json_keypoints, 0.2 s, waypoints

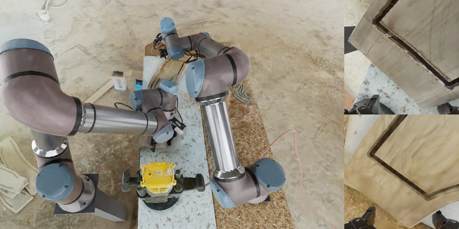R 797 -64 43, 33 -10 -94, -33 92 -22, 87. L 179 16 57, -52 14 -85, 45 -79 -41, 88. Camera -188 -8 990, 51 -3 -86, -5 -100 1
{"right": {"points": [757.5, -52.0, 156.1, 815.0, -113.3, 55.0, 779.3, -14.8, 31.9]}, "left": {"points": [240.8, -1.2, 158.5, 203.3, -26.9, 35.1, 154.6, 58.4, 79.0]}}

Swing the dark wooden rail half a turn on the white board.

{"right": {"points": [729.4, -131.1, 159.6, 765.3, -205.9, 57.7, 760.7, -101.1, 35.5]}, "left": {"points": [243.8, 76.9, 159.7, 202.1, 62.2, 35.9, 180.5, 158.5, 78.3]}}
